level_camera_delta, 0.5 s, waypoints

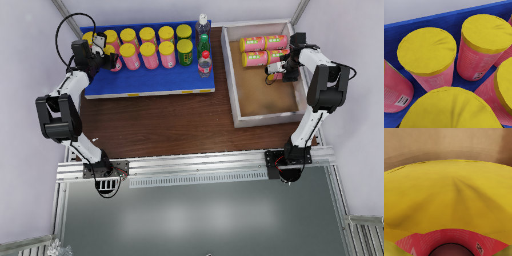R 440 995 624, 8 97 23, -7 -23 97, 84. L -383 880 654, 23 58 79, 96 0 -28, 68. Camera 1031, -1 95 32, 100 1 0

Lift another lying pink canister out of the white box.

R503502503501500500477 L502510507501499500490
